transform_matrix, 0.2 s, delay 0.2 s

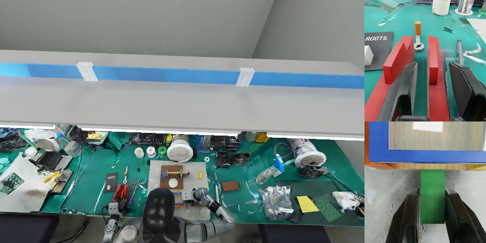R 186 -107 14, -6 50 -87, 99 13 0, 20. L 155 308 67, 96 6 -26, 6 -100 1, 33. Camera -48 -66 1090, 64 3 -76, 7 -100 2
right matrix: -0.110 0.992 -0.063 0.186 0.858 0.127 0.497 -0.107 0.501 0.000 -0.865 0.014; gripper: 0.020
left matrix: 0.260 0.062 0.964 0.155 0.023 -0.998 0.058 0.308 0.965 0.007 -0.261 0.067; gripper: 0.033

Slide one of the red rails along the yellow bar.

right matrix: -0.109 0.992 -0.063 0.186 0.858 0.126 0.497 -0.107 0.501 0.000 -0.865 0.014; gripper: 0.000
left matrix: 0.259 0.064 0.964 0.163 0.025 -0.998 0.060 0.308 0.966 0.008 -0.260 0.065; gripper: 0.034
